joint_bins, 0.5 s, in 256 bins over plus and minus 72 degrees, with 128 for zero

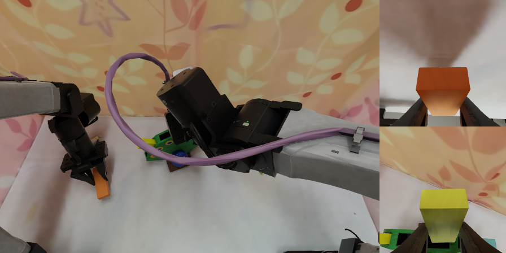R joints 55 94 69 -20 23 22, 313 16 205, 70 30 -65, 39 -92 0, 27. L joints -7 109 62 -69 14 -26, 206 244 51, -46 -19 -87, 38 -93 0, 28. Camera 53 3 574, 52 -1 -86, -1 -100 0

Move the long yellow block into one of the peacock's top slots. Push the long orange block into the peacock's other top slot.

130 128 127 125 131 134 0 128 128 128 128 128 128 0
